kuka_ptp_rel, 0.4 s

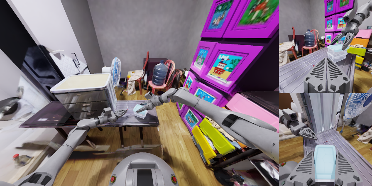R joints -10 -44 -51 -102 36 -44 32, 567 30 107, 28 68 -67, 92 -39 -1, 90. L joints 55 32 3 -77 -22 -9 -54, 554 161 76, 60 -77 -22, -79 -61 0, 0. Base. Camera 48 27 657, 81 0 -59, 0 -100 -1

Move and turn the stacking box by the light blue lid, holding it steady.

R: PTP_REL {A1 5.97, A2 2.86, A3 -5.61, A4 9.62, A5 -5.20, A6 8.71, A7 11.38}
R: GRIP(77.6)
